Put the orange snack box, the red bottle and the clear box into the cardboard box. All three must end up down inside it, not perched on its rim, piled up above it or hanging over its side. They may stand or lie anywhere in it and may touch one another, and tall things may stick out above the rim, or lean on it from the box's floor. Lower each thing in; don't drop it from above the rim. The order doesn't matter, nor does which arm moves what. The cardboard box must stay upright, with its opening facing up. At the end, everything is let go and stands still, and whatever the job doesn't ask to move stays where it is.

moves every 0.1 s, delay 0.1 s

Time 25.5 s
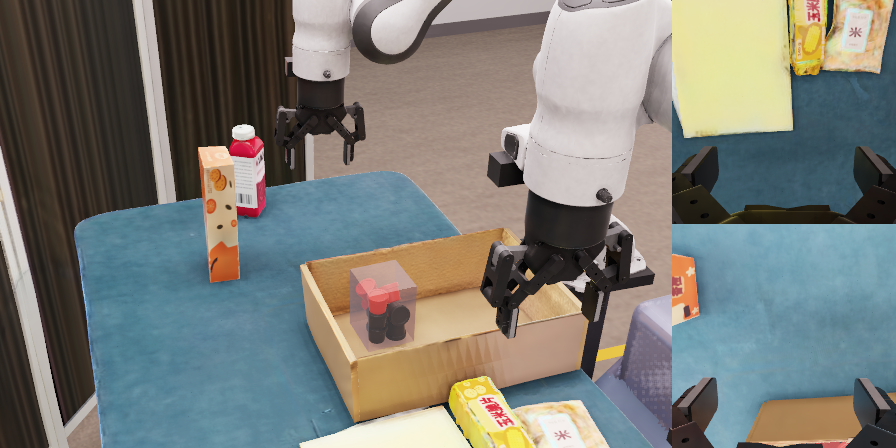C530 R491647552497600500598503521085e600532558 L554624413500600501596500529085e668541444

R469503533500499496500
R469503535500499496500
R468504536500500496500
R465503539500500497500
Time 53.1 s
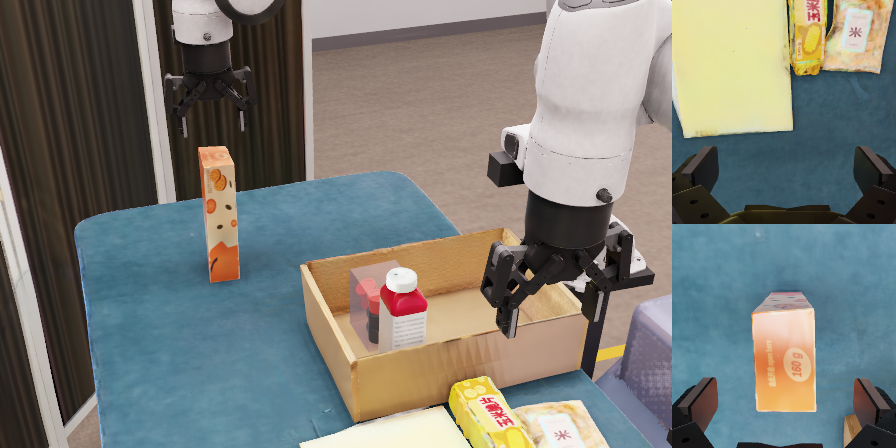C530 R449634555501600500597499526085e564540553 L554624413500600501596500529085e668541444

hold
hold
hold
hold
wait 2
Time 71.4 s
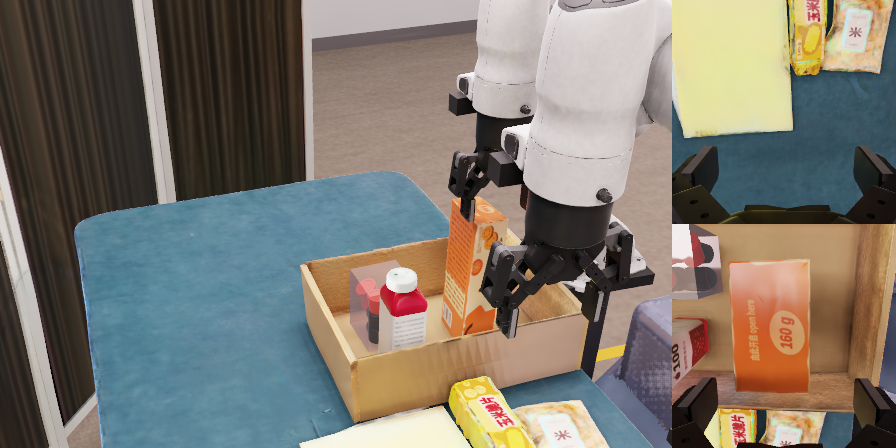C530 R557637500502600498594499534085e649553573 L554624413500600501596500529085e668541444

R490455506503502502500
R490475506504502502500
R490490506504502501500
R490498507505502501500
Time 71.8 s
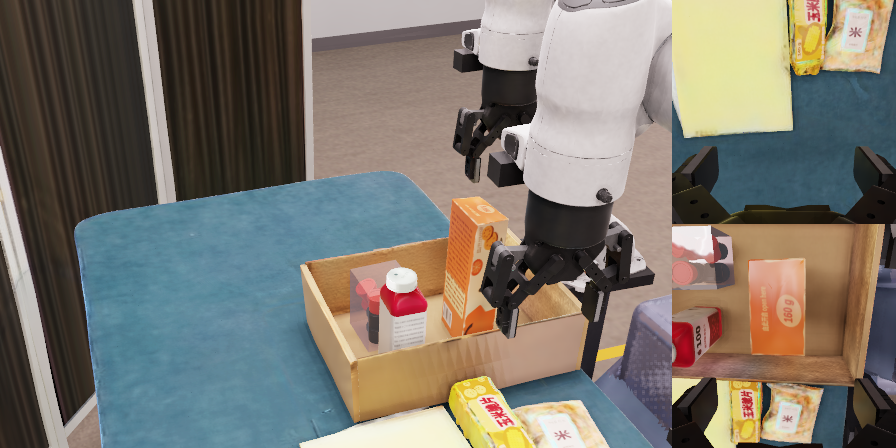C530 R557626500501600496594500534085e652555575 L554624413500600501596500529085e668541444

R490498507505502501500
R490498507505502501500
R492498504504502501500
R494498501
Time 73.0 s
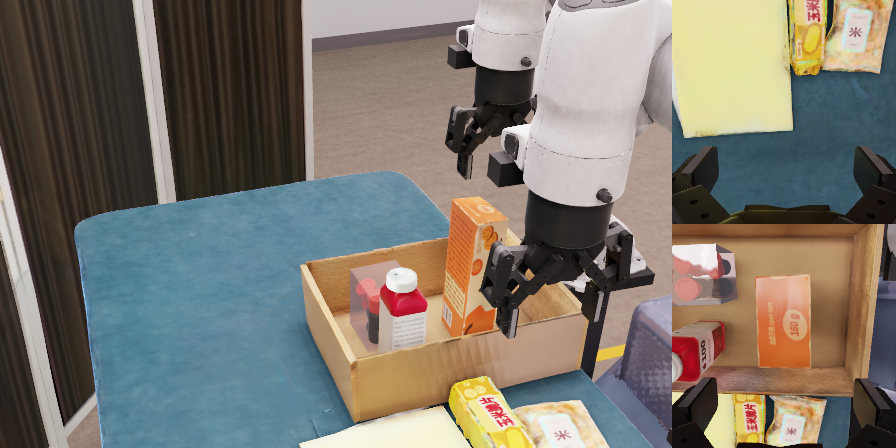C530 R555626501501600501594499533085e650553572 L554624413500600501596500529085e668541444

hold
hold
hold
hold
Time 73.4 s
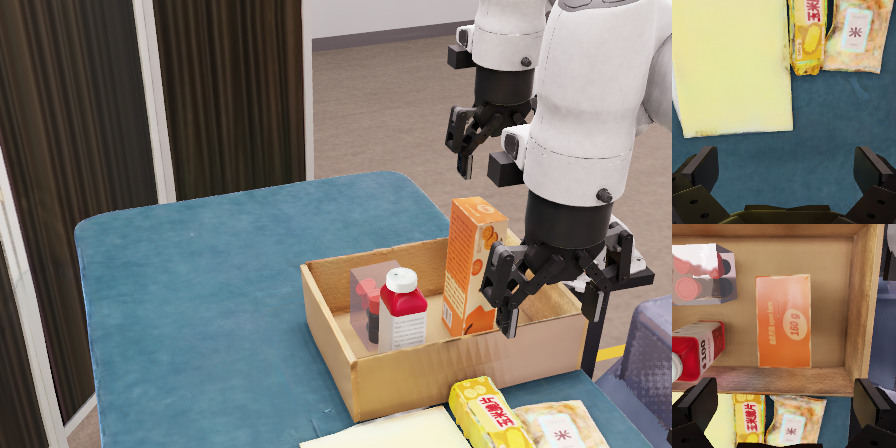C530 R555626501501600501594499533085e650553572 L554624413500600501596500529085e668541444

hold
hold
hold
hold
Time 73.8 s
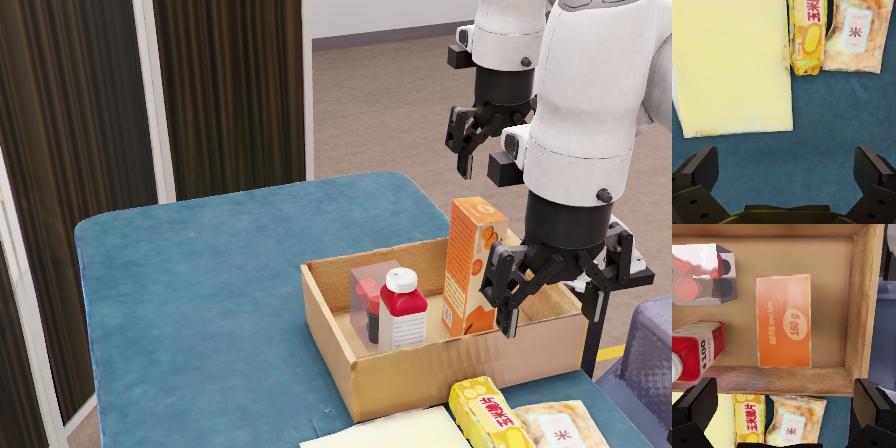C530 R555626501501600501594499533085e650553572 L554624413500600501596500529085e668541444

hold
hold
hold
hold
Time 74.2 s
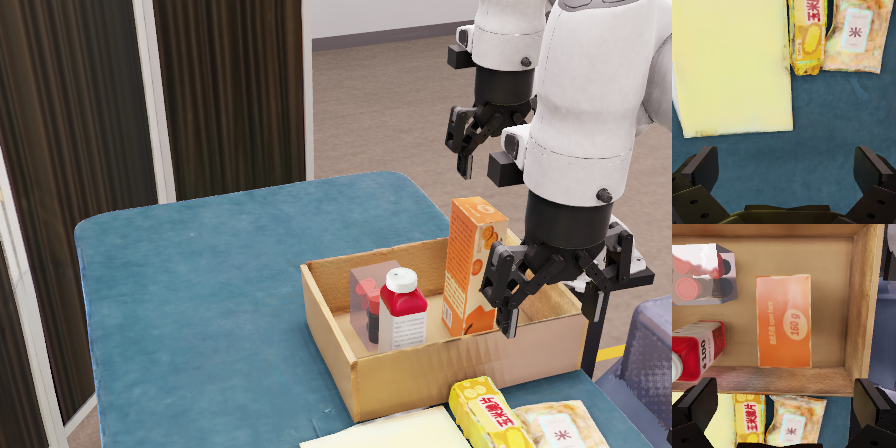C530 R555625501501600501594499533085e650553572 L554624413500600501596500529085e668541444

done
